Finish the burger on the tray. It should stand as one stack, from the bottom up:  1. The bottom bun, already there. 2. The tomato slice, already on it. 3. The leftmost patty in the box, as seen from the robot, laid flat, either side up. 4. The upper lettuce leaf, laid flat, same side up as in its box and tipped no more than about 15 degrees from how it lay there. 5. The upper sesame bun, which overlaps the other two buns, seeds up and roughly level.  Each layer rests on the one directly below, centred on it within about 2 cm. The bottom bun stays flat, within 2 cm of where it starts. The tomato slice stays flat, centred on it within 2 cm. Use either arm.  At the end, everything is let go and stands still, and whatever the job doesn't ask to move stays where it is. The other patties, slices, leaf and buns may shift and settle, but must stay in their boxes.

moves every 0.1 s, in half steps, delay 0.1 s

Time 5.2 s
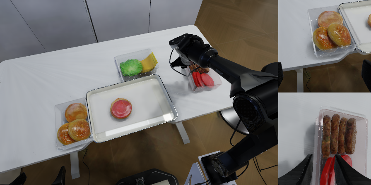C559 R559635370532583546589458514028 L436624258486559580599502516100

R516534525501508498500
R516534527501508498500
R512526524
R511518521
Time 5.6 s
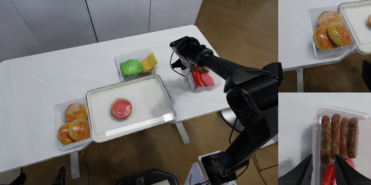C559 R562642374535583544589456511028 L436624258486559580599502516100

R507512520
R508512519
R506514516
R507512514
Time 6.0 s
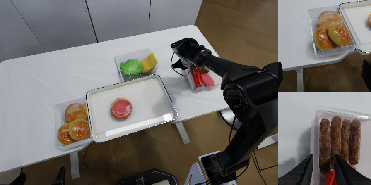C559 R564645376535582544589456510028 L436624258486559580599502516100

R504508509502500501494
R503502505500500500494
R501500502500500500489
R499500502500500500489
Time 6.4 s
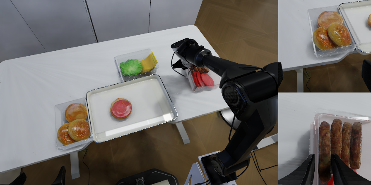C559 R564646377535582545589456510021 L436624258486559580599502516100

R499498502500500500490
R498498501500500500493
R498498501500500500494
R498498501500500500495
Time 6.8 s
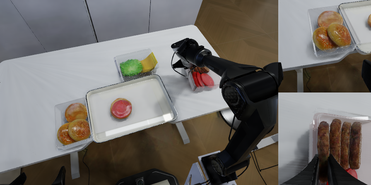C559 R564646377535582545589456510009 L436624258486559580599502516100

R498498501500500500495
R498498501500500500495
R498498501500500500504
R488478499
R478456498
